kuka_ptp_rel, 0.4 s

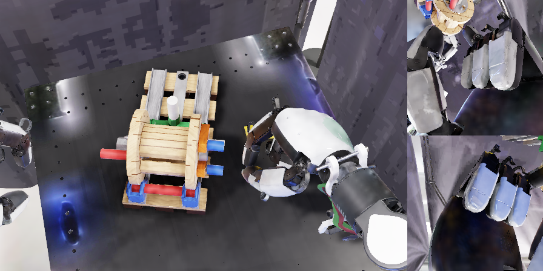R joints -39 -64 42 -110 -63 96, 434 -67 85, 30 84 -44, -95 32 -4, 0, tips 34 82 66, 33 57 71, 25 75 6, 39 75 -6, 52 74 -22. L joints 36 -36 62 31 -33 17, 455 212 182, 1 -64 -76, 91 -32 28, 27, tips 23 -95 69, 22 -41 71, 23 -72 9, 39 -70 -3, 56 -67 -12. Camera 171 74 698, 47 -14 -87, -29 -96 0

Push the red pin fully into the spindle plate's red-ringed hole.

R: PTP_REL {A1 -0.58, A2 -3.36, A3 1.24, A4 2.59, A5 -4.20, A6 0.96}
L: GRIP(32.3)
